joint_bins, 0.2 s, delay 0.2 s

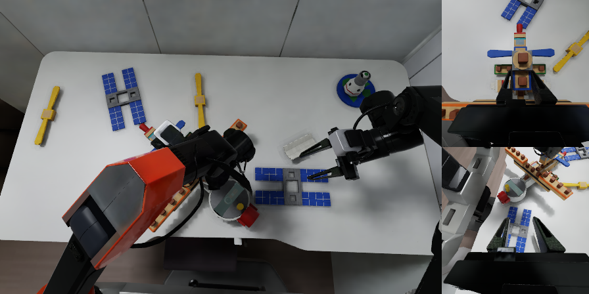R joints 1 129 -98 72 55 -111, 330 -159 155, -24 77 -59, 96 28 -3, 45. L joints -44 136 -98 57 47 -101, 359 150 89, 40 58 -71, 81 -58 -2, 31. Camera 178 23 690, 32 2 -95, 8 -100 0

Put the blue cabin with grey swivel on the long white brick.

128 128 128 128 128 128 119 128 128 135 119 127 128 0
